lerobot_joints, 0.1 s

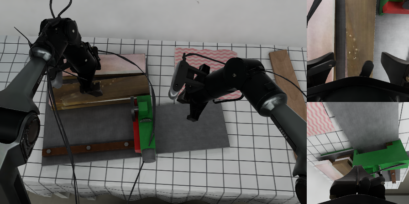R joints 27 99 -80 27 55 -68, 339 -38 168, 13 49 -86, -98 18 -5, 0. L joints -12 114 -95 -12 72 -108, 406 207 123, 2 -19 -98, -98 -20 2, 86. Camera -12 -8 876, 43 6 -90, 8 -100 -2
{"right_j1.pos": 26.6, "right_j2.pos": 99.4, "right_j3.pos": -80.0, "right_j4.pos": 27.4, "right_j5.pos": 54.9, "right_j6.pos": -68.1, "right_grip.pos": 0, "left_j1.pos": -12.1, "left_j2.pos": 113.7, "left_j3.pos": -95.4, "left_j4.pos": -11.5, "left_j5.pos": 72.4, "left_j6.pos": -108.2, "left_grip.pos": 86}

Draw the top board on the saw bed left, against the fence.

{"right_j1.pos": 26.6, "right_j2.pos": 99.4, "right_j3.pos": -80.0, "right_j4.pos": 27.4, "right_j5.pos": 54.9, "right_j6.pos": -68.1, "right_grip.pos": 0, "left_j1.pos": -12.5, "left_j2.pos": 112.4, "left_j3.pos": -90.4, "left_j4.pos": -11.9, "left_j5.pos": 67.9, "left_j6.pos": -107.8, "left_grip.pos": 86}
